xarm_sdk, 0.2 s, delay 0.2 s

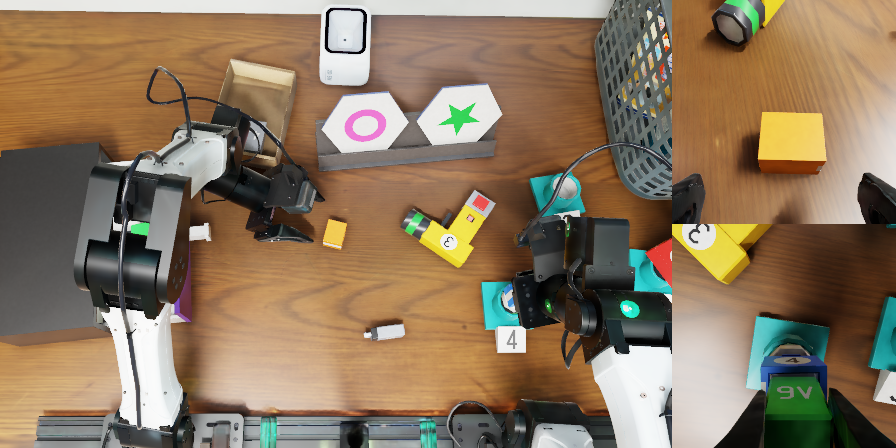R 202 -252 134, 35 2 -94, 20 -98 6, 27. L 331 60 48, -21 -81 -55, -97 24 1, 71. Camera 26 34 900, 33 -2 -94, 0 -100 2
right.set_servo_cartesian([201.7, -252.3, 133.7, 176.5, -20.3, 12.6])
right.set_gripper_position(234)
left.set_servo_cartesian([331.3, 60.4, 48.2, 178.5, -56.4, -102.7])
left.set_gripper_position(617)

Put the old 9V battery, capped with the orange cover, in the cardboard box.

right.set_servo_cartesian([202.1, -252.3, 133.9, 176.5, -20.2, 12.6])
right.set_gripper_position(434)
left.set_servo_cartesian([331.0, 62.5, 47.1, 179.1, -55.7, -103.7])
left.set_gripper_position(625)
